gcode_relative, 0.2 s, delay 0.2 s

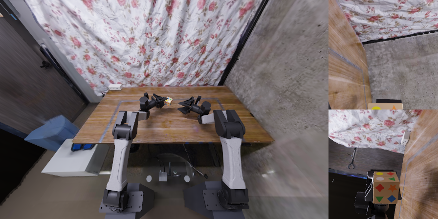R 525 -83 135, 50 86 10, 19 0 -98, 74. L 588 17 141, 61 -79 7, -17 -5 98, 46. Camera 11 36 644, 69 0 -72, -2 -100 -1

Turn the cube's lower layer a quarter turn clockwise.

T1 G91 G1 X0.2 Y0.0 Z0.7 A-0.2 B0.0 C0.0 S73.5
T2 G91 G1 X-0.5 Y-0.6 Z0.5 A0.3 B-0.2 C0.0 S29.8
